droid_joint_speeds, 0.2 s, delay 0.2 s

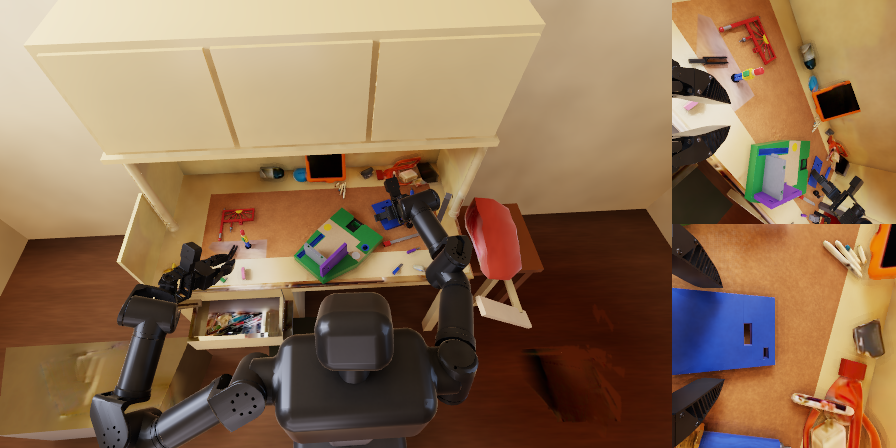R joints 104 -162 -114 -37 -62 57 5, 700 -209 2, 48 15 -87, 31 -95 0, 94. L joints -137 118 -119 -130 61 51 -34, 409 372 201, 66 -49 -57, -60 -80 0, 25. Camera -165 36 1249, 55 -2 -83, -5 -100 -1

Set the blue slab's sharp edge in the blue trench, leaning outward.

[-0.02, -0.01, 0.00, 0.02, 0.01, 0.01, -0.03, 0.53, 0.00, 0.00, 0.00, 0.00, 0.00, 0.00, 0.00, 0.73]
